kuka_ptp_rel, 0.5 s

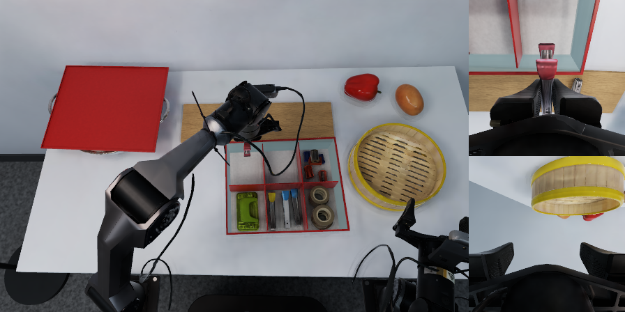R joints -24 1 1 8 20 -9, 169 -360 155, 89 -35 -29, 37 93 -1, 98. L joints -40 119 -103 8 70 -45, 373 33 110, 18 5 -98, -7 100 4, 12. Camera 10 15 854, 38 6 -92, 2 -100 -5

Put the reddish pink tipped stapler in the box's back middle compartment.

R: GRIP(99.0)
L: PTP_REL {A1 -8.39, A2 1.57, A3 -0.03, A4 2.26, A5 -1.98, A6 -8.81}
L: GRIP(0.0)
